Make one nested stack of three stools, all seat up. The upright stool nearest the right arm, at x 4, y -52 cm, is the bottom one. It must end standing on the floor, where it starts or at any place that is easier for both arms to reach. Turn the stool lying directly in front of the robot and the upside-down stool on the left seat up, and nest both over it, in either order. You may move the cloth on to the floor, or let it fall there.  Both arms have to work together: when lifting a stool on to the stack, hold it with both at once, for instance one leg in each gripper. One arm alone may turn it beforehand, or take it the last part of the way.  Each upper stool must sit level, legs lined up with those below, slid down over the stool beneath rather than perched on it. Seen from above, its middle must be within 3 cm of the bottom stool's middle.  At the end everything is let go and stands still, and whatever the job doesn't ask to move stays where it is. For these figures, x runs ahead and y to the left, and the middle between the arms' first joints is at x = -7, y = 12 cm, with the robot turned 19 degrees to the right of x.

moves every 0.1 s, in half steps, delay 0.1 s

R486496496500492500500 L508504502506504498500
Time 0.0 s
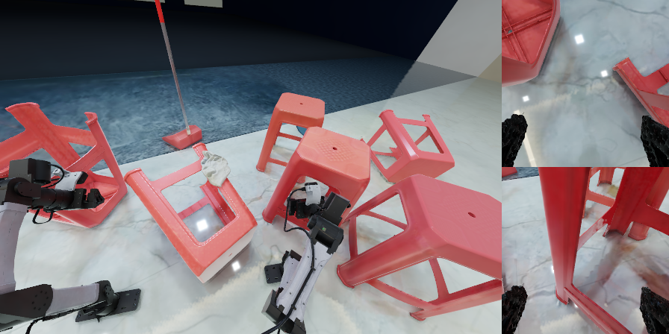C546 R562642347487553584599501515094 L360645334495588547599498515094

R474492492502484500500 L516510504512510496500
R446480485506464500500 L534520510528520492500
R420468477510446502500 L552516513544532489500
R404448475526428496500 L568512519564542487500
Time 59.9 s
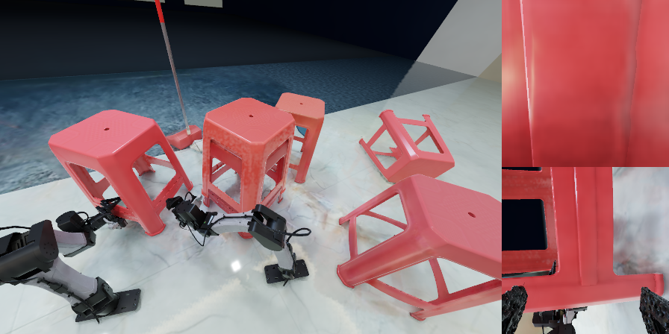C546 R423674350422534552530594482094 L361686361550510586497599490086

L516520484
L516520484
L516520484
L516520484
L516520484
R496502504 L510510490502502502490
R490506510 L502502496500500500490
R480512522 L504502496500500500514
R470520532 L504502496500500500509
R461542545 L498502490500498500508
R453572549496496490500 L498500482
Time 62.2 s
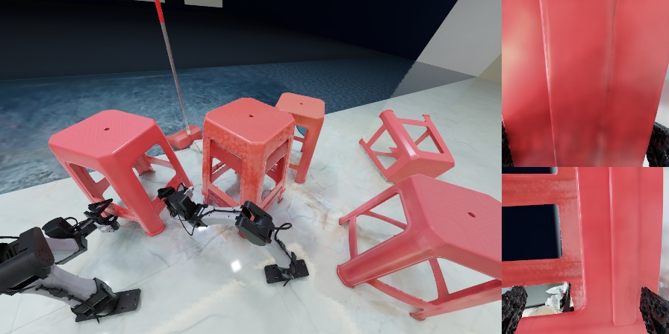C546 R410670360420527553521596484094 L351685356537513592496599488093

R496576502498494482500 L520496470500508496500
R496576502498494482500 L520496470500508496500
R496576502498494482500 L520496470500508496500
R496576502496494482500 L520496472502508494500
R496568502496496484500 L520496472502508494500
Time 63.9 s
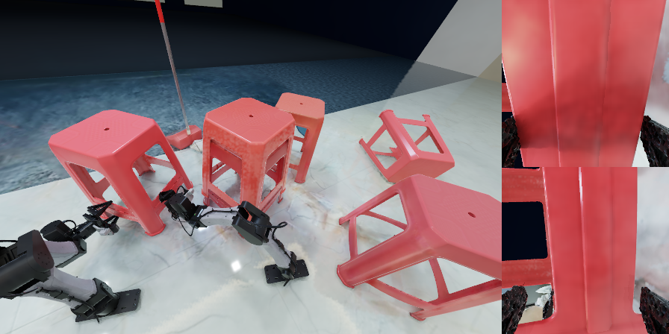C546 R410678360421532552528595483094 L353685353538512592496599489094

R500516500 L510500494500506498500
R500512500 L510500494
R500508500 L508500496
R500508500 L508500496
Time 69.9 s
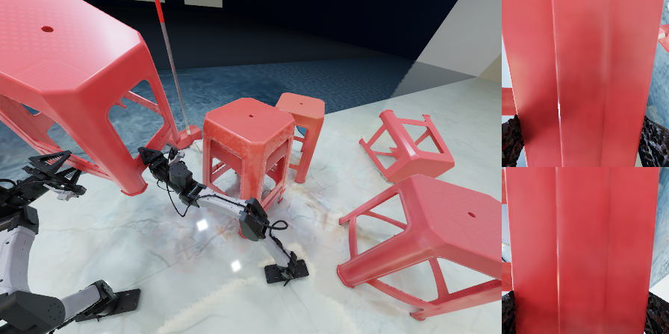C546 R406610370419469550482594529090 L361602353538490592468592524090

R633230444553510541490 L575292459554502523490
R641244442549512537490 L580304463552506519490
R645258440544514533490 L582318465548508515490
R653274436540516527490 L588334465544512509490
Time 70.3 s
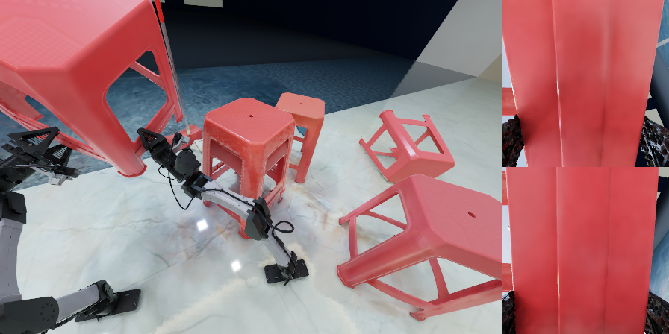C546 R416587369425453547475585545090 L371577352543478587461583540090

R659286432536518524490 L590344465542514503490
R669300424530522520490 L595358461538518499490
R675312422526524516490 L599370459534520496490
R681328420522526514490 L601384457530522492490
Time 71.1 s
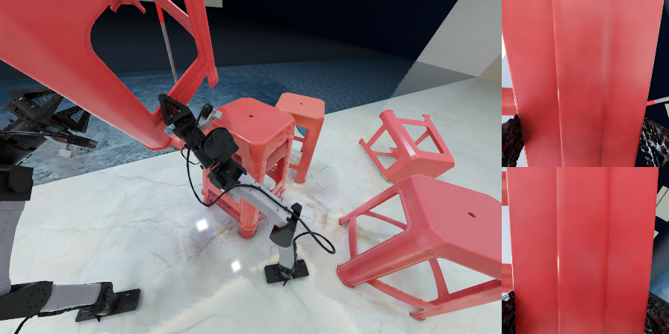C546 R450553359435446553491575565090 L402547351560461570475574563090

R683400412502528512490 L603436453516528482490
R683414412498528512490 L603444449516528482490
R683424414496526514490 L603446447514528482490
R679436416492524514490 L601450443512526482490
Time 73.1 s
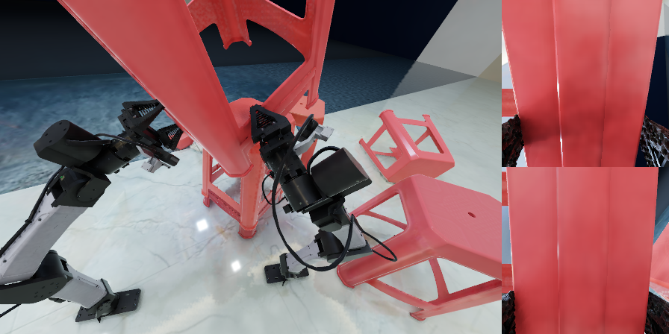C546 R507546333454471584528585545090 L460550343577461550513586549090

R532488492498484516490 L472440478524494474490
R526504490492474512490 L474444488520488470490
R542504495490470514490 L486458502514486470490
R554498497490464518490 L494466512512484468490
R570486505494470524490 L496468520512482470490
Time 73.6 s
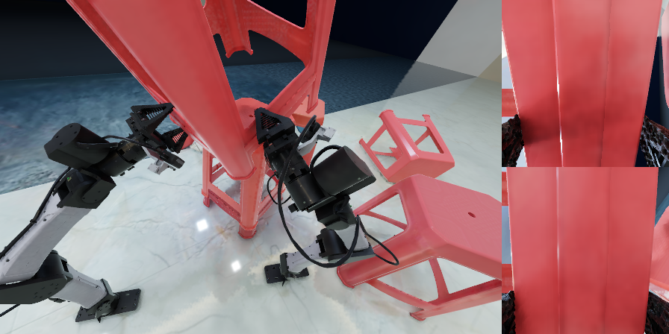C546 R510549335453475585528587541090 L463553345576463553512589544090

R586476507498478528490 L496472524512482472490
R584468499502484530490 L490464516512486474490
R582458489506490530490 L482456506516488474490
R570446471510492530490 L470442494522488476490
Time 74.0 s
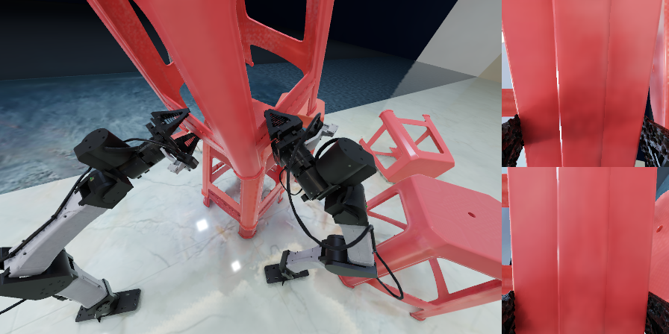C546 R516553343450481585527589536090 L469560350574466558512592538090

R561436461514492530490 L462432485526488476490
R559430457516494532490 L458426481528490476490
R559430459518494532490 L456424481530490476490
R557430459518494532490 L456424483530490476490
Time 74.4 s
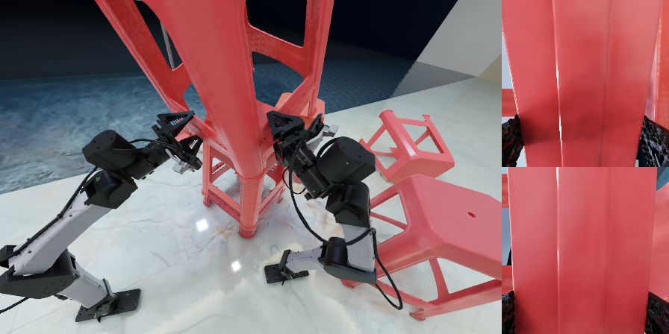C546 R518555344450484585527590533090 L470561351573468560512593536090

R557430461518494532490 L456424483530490476490
R557430459518494532490 L456424483530490476490
R557430459518494532490 L456424481530490476490
R543432447518478532490 L460430489526486474490
R531432438520462534490 L462434493524484474490
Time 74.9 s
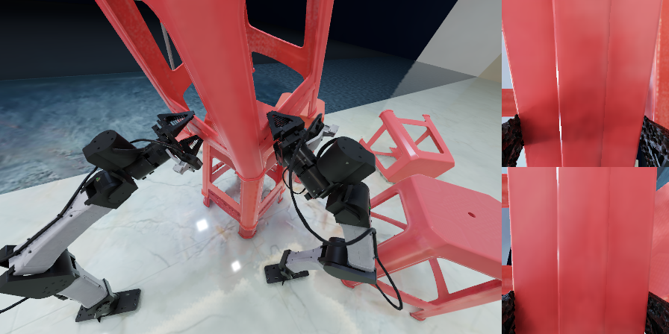C546 R518555344450484585528590533090 L470562351573468560512593536090

R539442439520462532490 L478454504518484476490
R547450439522464528490 L492472514512484480490
R549452439522468526490 L500474518508486482490
R545450437524470522490 L502472522504484482490
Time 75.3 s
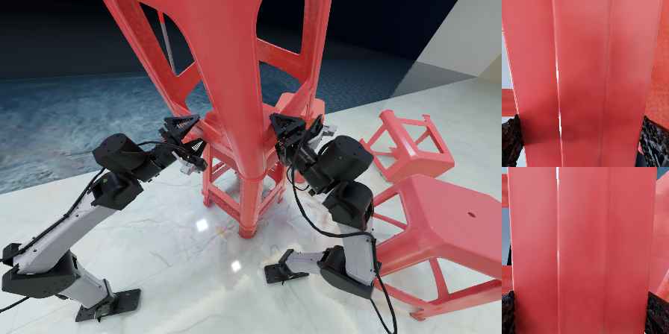C546 R521560348447487584526592530090 L473566353571471564510594532090

R537448439524474520490 L496466520504484486490
R527446442526476520490 L492456516504484488490
R519446444528478518490 L486450514504484490490
R517448450530482516490 L486446514506484492490
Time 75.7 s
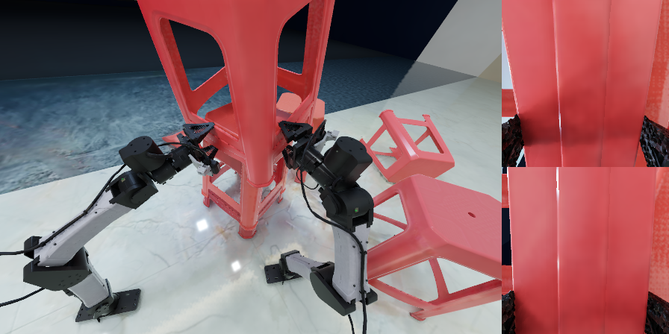C546 R529569354446497584522596518090 L480575358571482568507598519090

R511446454532484514490 L480434514510484488490
R505446458534488512490 L474424514514484486490
R499444458538490509490 L466418514518484482490
R497444460540490507490 L464412512524486478490
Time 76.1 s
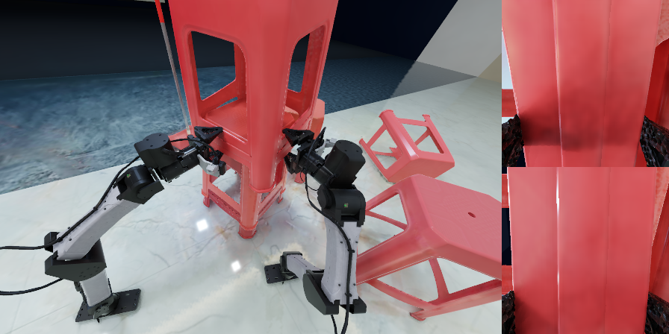C546 R533578359444504583515599505090 L484581361571496571499600506090

R495444458544492503490 L462412515528486474490
R493442458546494501490 L462410515530488472490
R491440456548494501490 L460408513534488470490
R493440456550496499490 L462408511538488467490
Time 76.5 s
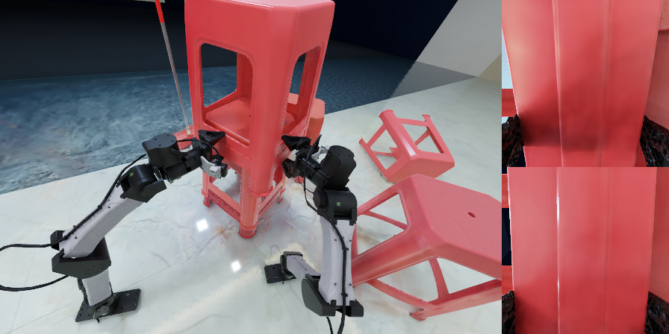C546 R533587361443508582511599498090 L485587363570505572495600499090

R493438450554496499490 L458408505540488467490
R491430444558494499490 L452398495544488467490
R489420440564492497490 L450386487550490465490
R489420442564494497490 L450384491550488465490
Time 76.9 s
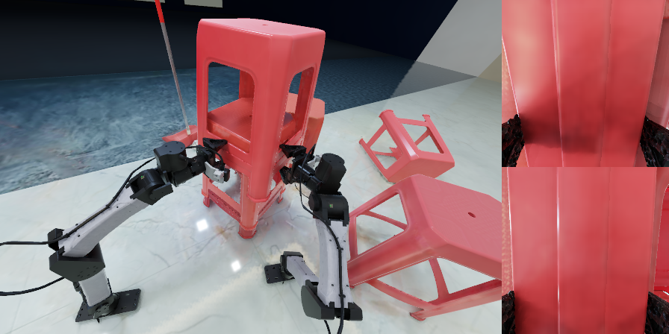C546 R534598363444512582509599491090 L485598366568509572493600493090

R489422444564494497490 L450386491550488463490
R489426444562494497490 L450390491548488463490
R493434444560496495490 L450396491543490461490
R495438446556496495490 L450400489541490461490
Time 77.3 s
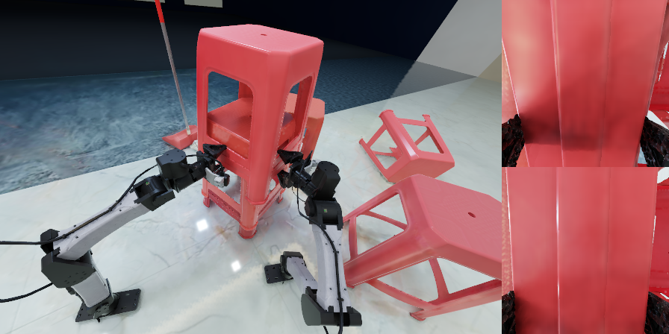C546 R533604363443509581508600495090 L485603366567507574493600497090

R495442448556498495490 L450402489539490461490
R495444450556498495490 L452402491539490459490
R497444452556500495490 L452402491539490459490
R497440454556500495490 L452398491541490459490
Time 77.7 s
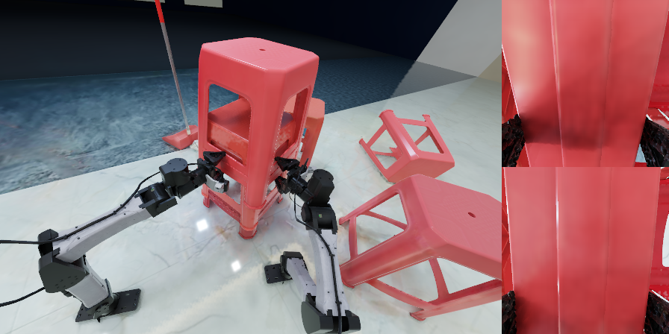C546 R533613363441509580507600493090 L484612366566507575493600497090

R499436456560500495490 L452392491543492457490
R499432460562500495490 L450386491545492457490
R499436460560500495490 L452390491545492457490
R501442460558502495490 L454394489541492457490
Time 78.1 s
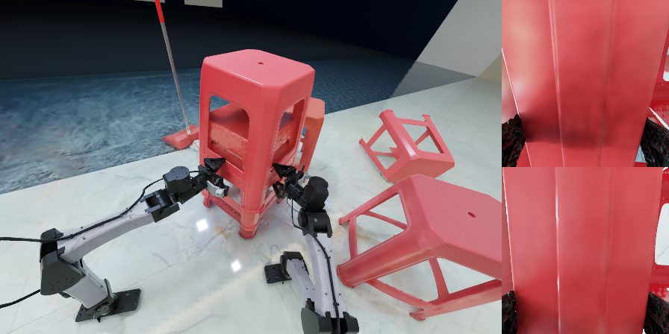C546 R532621363440508579507600494090 L483619367565506576493600498090

R501448462554502495490 L454398489539494457490
R500500500500500500490 L500500500500500500490
R500500500500500500490 L500500500500500500490
R500498498 L496492502
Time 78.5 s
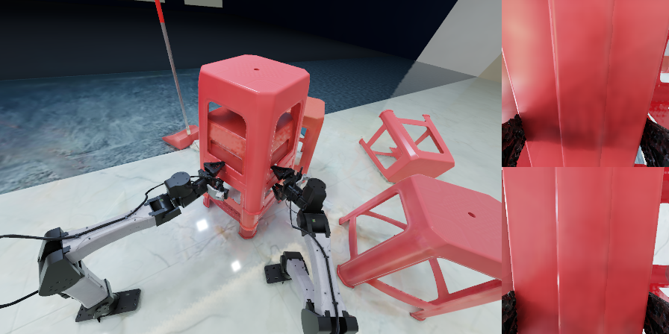C546 R532624363439510579509599493090 L483624367564505576496600497090

R500494496 L496490502
R500492498 L496488502506500498490
R502490498 L496486502508500498490
R502488496506500500490 L496484504510500498490
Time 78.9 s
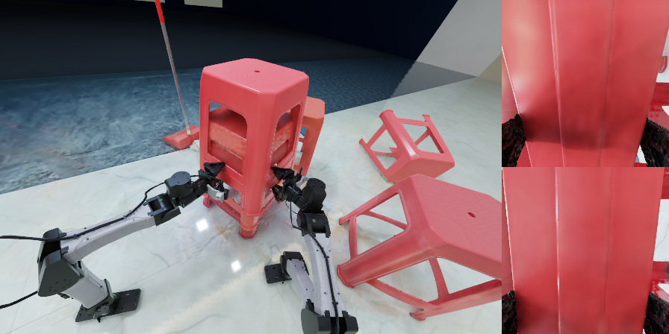C546 R532625363439512578508599491090 L482625366564507576495600494090

R504486494508500500490 L496482504510500498490
R502484494508500498490 L494480502510500498490
R502482496510502498490 L494480504512500498490
R502482496510502498490 L494478504512500498490
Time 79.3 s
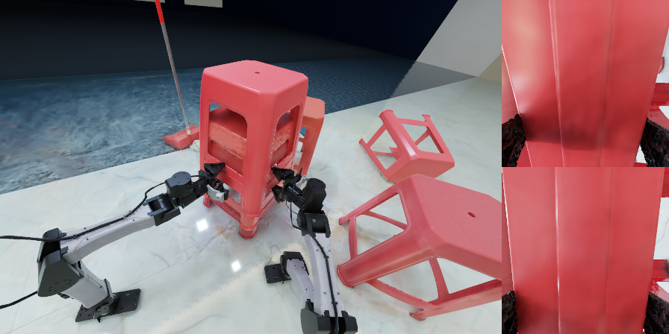C546 R532626362439513578508599489090 L483625366564508576495600493090

R502482496510502498490 L494478504512500498490
R502482496510502498490 L496484502510500498490
R502482496510502498490 L498494500504500500490
R502482496510500498490 L500500500500500500490
R502482496510500498490
R502482496510502498490
R502480496512502498490
R502480496512502498490
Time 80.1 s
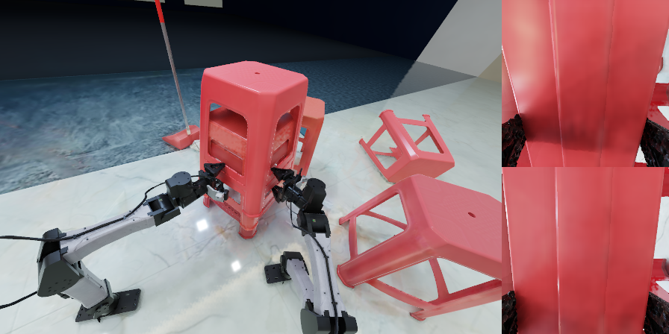C546 R532626362438514578508599488090 L483626366564509576495600492090

R502480496512502498490
R502480496512502498490
R502480496512500498490
R502480496512500498490
R502480496512502498490
R502480498512502498490 L500496502
R502480498512502498490 L500496502
R502484498510500500490 L500496502
R500494498504500500490 L500496502
R500500500500500500490 L500496502
L500496502
L500496502
L498496502
L500496502
L500496502
L500496502
L500496502
L498496502
L498496502
R500472496518498498490 L490452502516496488490
R498446492534498496490 L480408500530494476490
R498440482546498495490 L472390498540492467490
R498432474558498493490 L462372495547490459490
R498432470564498493490 L456360491553490455490
R498420464570498493490 L448340487557490451490
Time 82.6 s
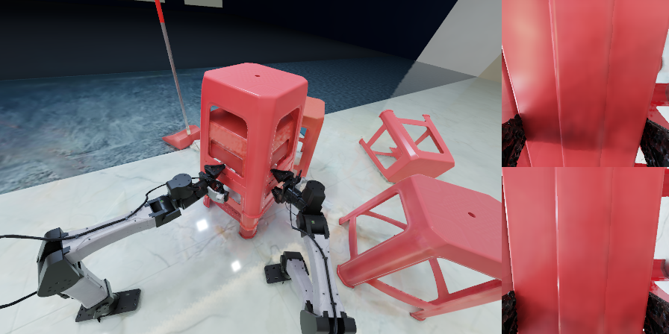C546 R532629362438513578507599490090 L483628366564508576495600494090

R500422466570500491490 L450346489557490451490
R502428464568502491490 L454354491555492451490
R504432468564502491490 L456360493551494449490
R504436472562504491490 L456364497549494451490
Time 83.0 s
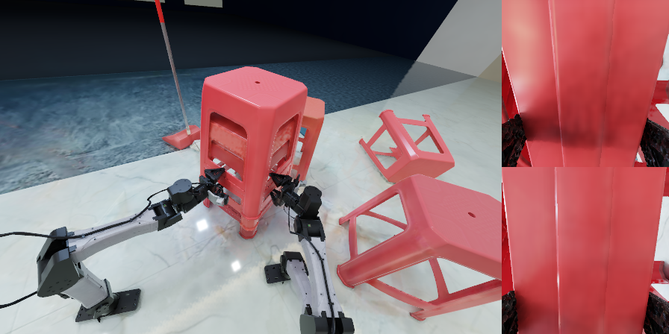C546 R531634362437509577506600494090 L482633366564506577494600498090

R502446478554504491490 L460378499543494453490
R500500500500500500490 L500500500500500500490
R500500500500500500490 L500500500500500500490
R500484504 L496484506
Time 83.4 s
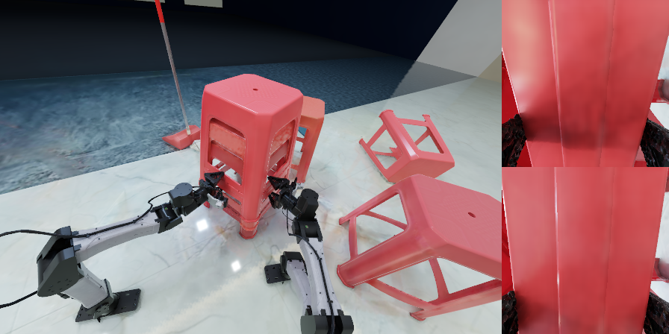C546 R530639362436511576506599491090 L481638366563508577494600495090

R500480500506500498490 L494482506506498498490
R502476498508502498490 L496478506506498498490
R502476500508502498490 L496478506506498498490
R502476500508502498490 L496484504
R500476498508500498490 L498494502502500500490
R500476498508500498490 L500500502
R500476498508502498490
R502476500508502498490
R502476500508502498490
R500476498508500498490
R500476498508500498490
R500476498508502498490
R502476500508502498490
R502476500508502498490
R500476498508502498490
R500482500506500500490
R500494500502500500490
R500500500
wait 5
R498510496496498500490 L488500510498492496490
R494522490492496500490 L476502518494486492490
R494534490492496500514 L476514518494486492514
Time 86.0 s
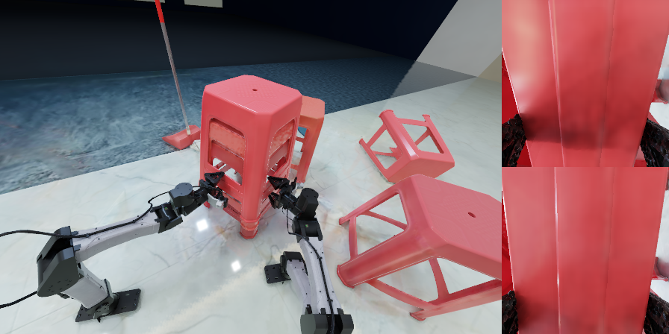C546 R530639362435512575506599490090 L481638366563509577494600494090

R494546490492496500505 L478526516494488492505
R498546486492496500505 L478524506494488492505
R504522482 L474500502498488488500
R510504470502500500500 L466484488500488486500
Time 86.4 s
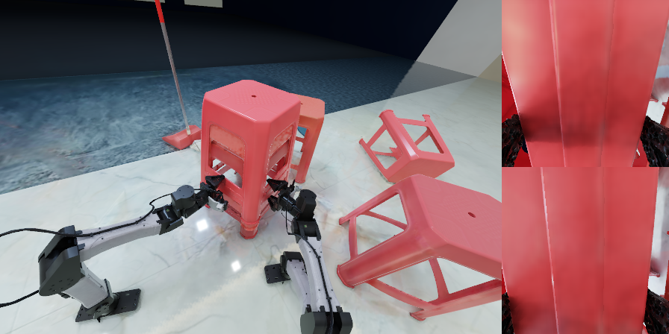C546 R530645362435515574507599485094 L481644366563511577492599492093

R515506462500502500500 L456486477498488488500
R521508448500502500500 L444480465498488488500
R523514444498502500500 L435482455496488490500
R521516446498500500500 L437482449494488490500
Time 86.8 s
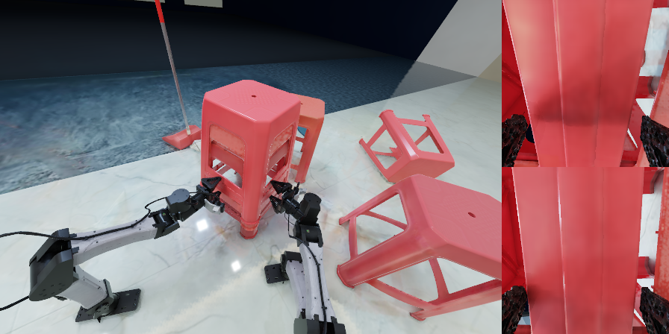C546 R535643359439514578507599487094 L477644362562509578493600493094

R513518446496498500500 L441480447496488490500
R503520454494496502500 L445480451496488490500
R497520460492494502500 L445486455494488490500
R490514470494492502500 L452492469494488492500
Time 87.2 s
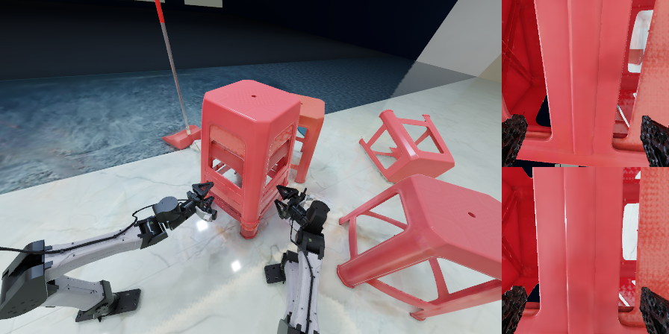C546 R539643353442513581507599488094 L471642354562508578494600494094

R488510476496492502500 L458496477492488492500
R486504480500492500500 L468498488492488494500
R488500482502494500500 L474502492492490494500
R490500484 L476504496492490494500
